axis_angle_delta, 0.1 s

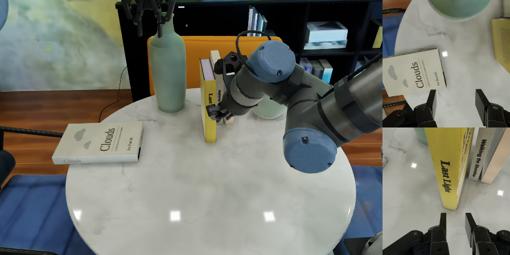R 389 -168 133, 58 19 -79, 29 -96 -2, 24. L 528 16 321, -11 5 -99, -20 -98 -3, 49. Camera -297 -59 616, 80 -3 -60, -5 -100 -3

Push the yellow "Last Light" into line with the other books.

right position: 1.0 1.8 -2.8; rotation: -0.05 -0.71 -0.71 18.1; gripper: 0.2
left position: -0.6 7.3 1.3; rotation: -0.32 0.91 -0.27 14.1; gripper: 4.9
